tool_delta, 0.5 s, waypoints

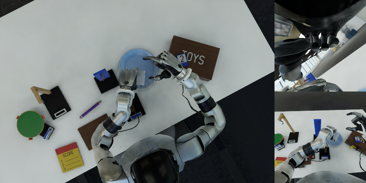R 46 1091 158, -95 26 -19, 29 48 -83, 67, tips -12 -52 139, -14 -134 135, 5 -76 88, 19 -80 86, 30 -85 75. L -9 1228 137, 22 97 6, 8 -8 99, 60, tips -8 61 138, -9 136 134, 7 79 84, 22 81 85, 36 82 77. Camera 1339, 0 100 7, 100 0 0

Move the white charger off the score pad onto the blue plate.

R500500500500500500503t500499500i500501500m500500500l500500500 L521532550506496502456t500500500i500500500
